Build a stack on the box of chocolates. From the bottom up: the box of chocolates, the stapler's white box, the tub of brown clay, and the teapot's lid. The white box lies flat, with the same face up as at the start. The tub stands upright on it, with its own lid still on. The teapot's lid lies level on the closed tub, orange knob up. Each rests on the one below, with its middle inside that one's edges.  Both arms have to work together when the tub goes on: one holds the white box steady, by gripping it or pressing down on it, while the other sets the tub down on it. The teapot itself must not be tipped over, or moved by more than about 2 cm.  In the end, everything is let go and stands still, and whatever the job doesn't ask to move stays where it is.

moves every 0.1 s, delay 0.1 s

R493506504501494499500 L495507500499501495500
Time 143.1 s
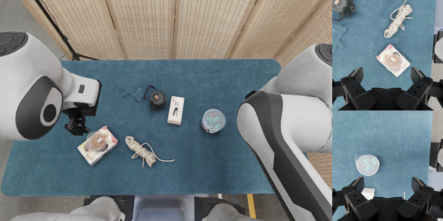C568 R569639298498600499494499400085e564553180 L443638302502600499497499400085e439553185

R485512508501488498500 L491513500498502490500
R469526517503477496500 L481527500496504480500
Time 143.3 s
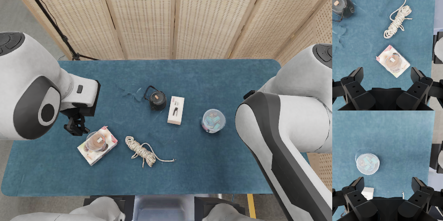C568 R567640298499600500501500400085e565553181 L442640301506600498496498400085e438553185

R459535523504468495500 L475535501495505474500
R452541527505465495500 L471540502495505471500
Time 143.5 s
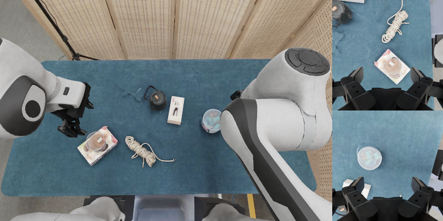C568 R560646302502600502521502402085e566551185 L438645301521598494492496400085e435551190

R453541527504464495500 L472539503495506472500
R454539528504464495500 L474536504495506472500
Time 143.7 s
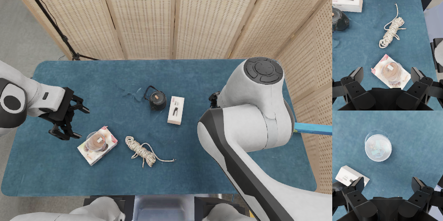C568 R550654307505600507546504412085e567548194 L432654300541591490488495401085e431549200

R453539528504464495500 L472536504494506471500
R452539528505464495500 L471535504494506472500
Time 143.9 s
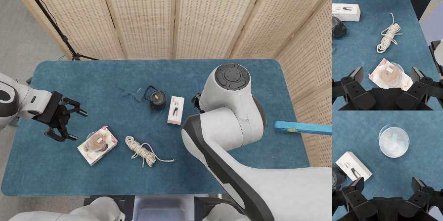C568 R540663312506599511569504428085e566546205 L426662300558580485483494402085e429547217

R473523517503480497500 L484521505496504483500
R473523517503480497500 L485520505497504484500
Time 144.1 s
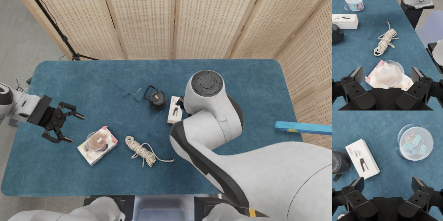C568 R530670317506599515584503445085e563545215 L421669300571568479478494403085e429548237

R486510511502485497500 L491509502499502488500
R473526514502480498500 L478525499496503481500
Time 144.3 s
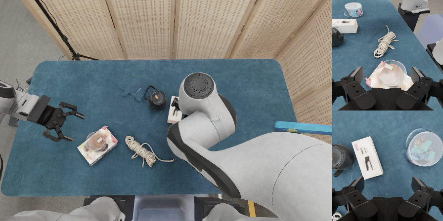C568 R526673319506598518590503457085e561545220 L419672301577560477475495403085e430552250

R474533517503471496500 L477533502496505476500
R474542517503480498500 L483538501495505473500
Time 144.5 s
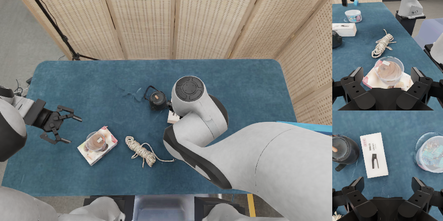C568 R521678322505598521597501474085e559547228 L415677300583549474472496404085e427561265

R483547510500494499500 L487543499496504478500
R495531507 L508531498498503489500
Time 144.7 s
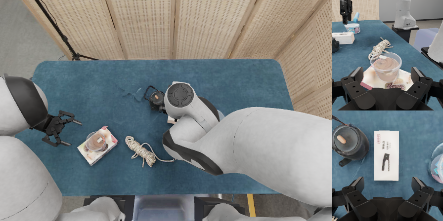C568 R516688324503597522599500485085e556549238 L412687299590531470469498405085e420576280

R498519505 L517528497499502497500
R500507501 L517523495
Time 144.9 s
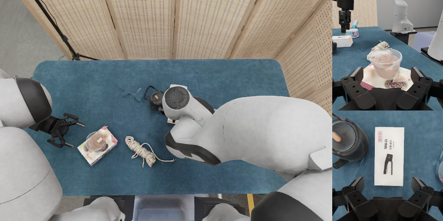C568 R515693325503598522599500486085e554552245 L413691299592525468467499405085e417582285

R500503500 L513515495
L504505499
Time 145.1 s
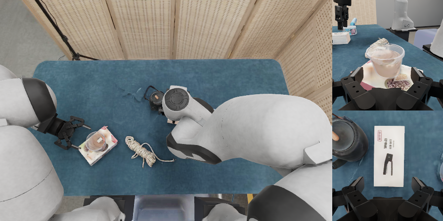C568 R515695325504597522599500486085e554552246 L417697297591525467467499406085e418584286

L500502500
hold
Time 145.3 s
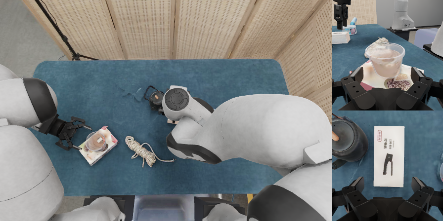C568 R515695325504597522599500485085e554552246 L418698297591525468467499406085e418584286

hold
R500507501 L510503499
R500515500 L519504497
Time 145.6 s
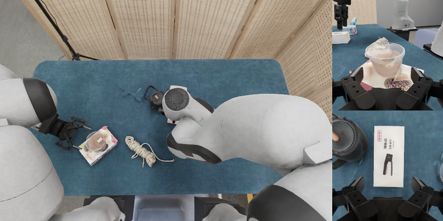C568 R515695325504597522599500485085e554552247 L418698297591525468467499406085e419584286

R500523500 L527506493
R500525500 L527506492
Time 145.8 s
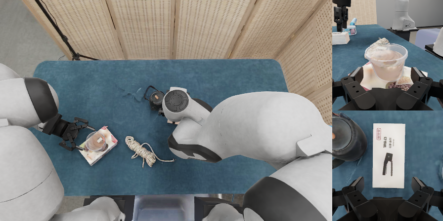C568 R515699325504597522599499485085e553554249 L423699296591525467467499406085e420583286

R500519501 L520506493
R500513501 L515505494
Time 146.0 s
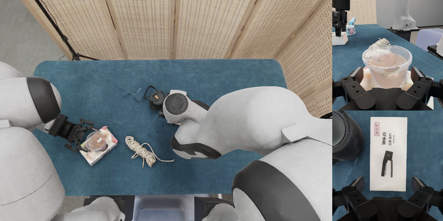C568 R515704325504597522599500485085e552556253 L428700294591525467467499406085e422582286

R500506501501501500460 L507502497501499500460
R500502501501501500460 L503500499501499500460
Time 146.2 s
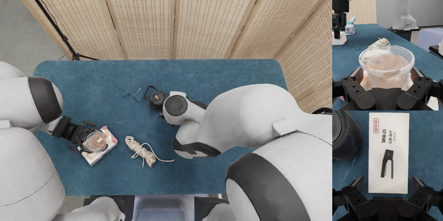C568 R515706325504597522599500485084e550557255 L430701293591525468467499406083e423581286

R499501500500500500460 L500500500500500500460
R500501501500500500460 L500500500500500500460
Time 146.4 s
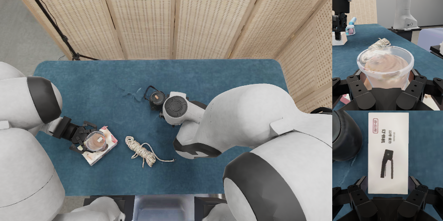C568 R515706325504597523599500485069e550557255 L430701293591525468467500405072e423581285

R500501501500500500460 L500500500500500500460
R500502500499500500460 L500500500500500500460
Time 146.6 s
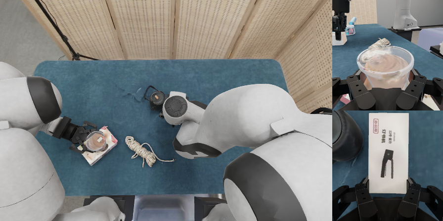C568 R515706325504597523599500485056e550557255 L430701293591525468467500405072e423581285

R501502500499500500460
R501502500499500500460
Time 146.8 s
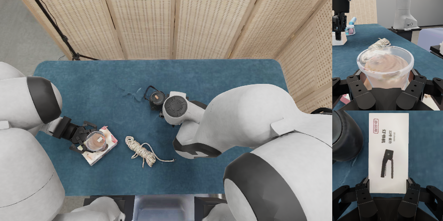C568 R515706325504597523599500485056e550557255 L430701293591525468467500405072e423581285

R501502500500500500460
R501502500
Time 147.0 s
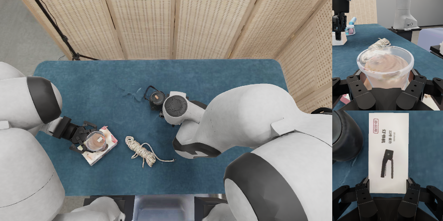C568 R515706325504597523599500485056e550557255 L430701293591525468467500405072e423581285

R500502500
R500502500
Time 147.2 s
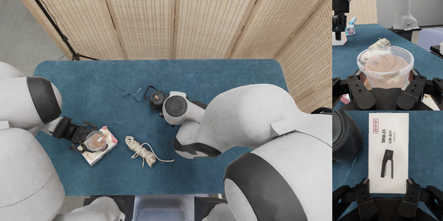C568 R515706325504597523599500485056e550557255 L430701293591525468467500405072e423581285

R500502500
R501502500 L500489500
R501502500 L499478500
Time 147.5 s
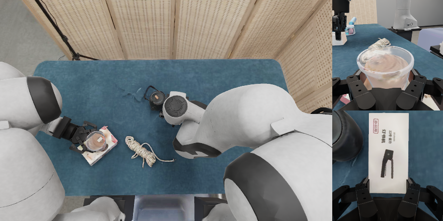C568 R515706325504597523599500485056e550557255 L430701293591525468467500405072e423580285

R500502500 L486460503
R500502500 L473452506
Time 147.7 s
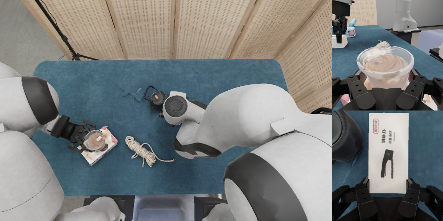C568 R515706325504597523599500485056e550557255 L430695294591525468467500406072e423577283

R501502500 L463459508
R501502500 L463470508
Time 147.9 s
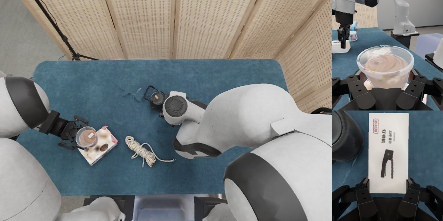C568 R515706325504597523599500485056e550557255 L423686295591526469468500405072e422573278

R500502500 L476485506
R500502500 L486491504
